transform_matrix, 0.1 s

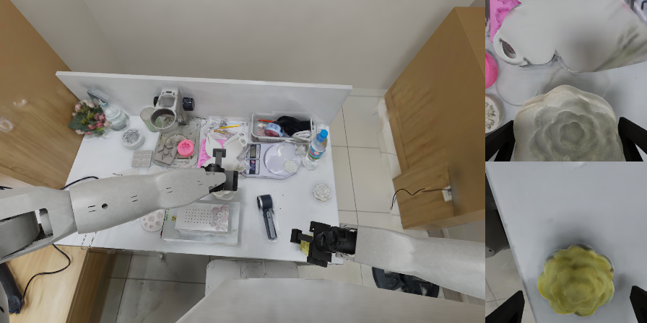R 227 -187 44, 3 15 -99, 98 -22 -1, 89. L 437 140 115, 29 0 -96, -5 -100 -2, 84. Base. Head 0 66. Camera 160 60 935, 40 0 -92, 1 -100 1
right matrix: 0.217 0.976 0.026 0.227 0.964 -0.218 0.150 -0.187 0.152 -0.008 -0.988 0.044; gripper: 0.089
left matrix: 0.957 -0.050 0.287 0.437 -0.052 -0.999 0.002 0.140 0.287 -0.017 -0.958 0.115; gripper: 0.084
base: 0.000 0.000 0.000
head: 0.000 1.157

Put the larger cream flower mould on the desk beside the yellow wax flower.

right matrix: 0.214 0.976 0.028 0.227 0.965 -0.216 0.151 -0.187 0.154 -0.005 -0.988 0.064; gripper: 0.090
left matrix: 0.945 -0.164 0.283 0.434 -0.161 -0.986 -0.034 0.118 0.285 -0.014 -0.959 0.121; gripper: 0.044
head: 0.000 1.158
